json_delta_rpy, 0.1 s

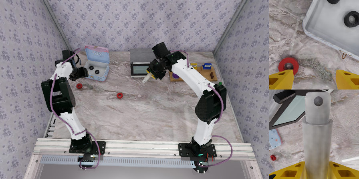R 384 -51 198, 34 35 -87, -51 -71 -49, 24. L 435 405 98, 39 0 -92, 23 -97 10, 49. Camera -167 13 906, 53 4 -85, 3 -100 -2

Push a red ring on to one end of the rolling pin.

{"right": {"grip": 0.12}, "left": {"position": {"x": -2.0, "y": 2.8, "z": -1.8}, "rotation": {"roll": -0.8, "pitch": 1.2, "yaw": 2.5}, "grip": 0.53}}
